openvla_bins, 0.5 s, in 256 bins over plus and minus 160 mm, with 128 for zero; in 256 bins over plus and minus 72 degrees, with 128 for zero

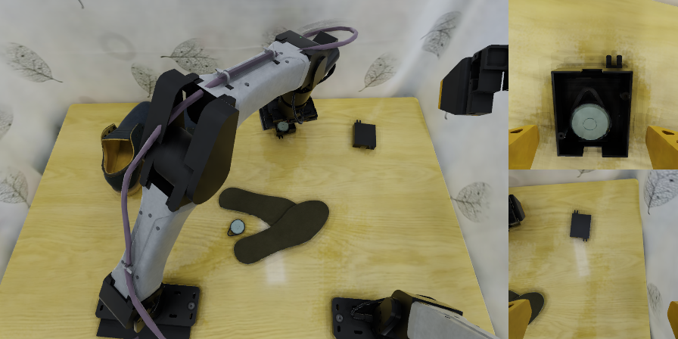R 300 -89 309, 7 -6 100, 100 5 -7, 94. L 78 -124 632, -3 20 98, 97 -21 8, 72. Camera 562, -4 -41 -91

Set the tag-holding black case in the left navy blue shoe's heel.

128 128 128 128 128 128 255 131 123 100 141 126 128 202
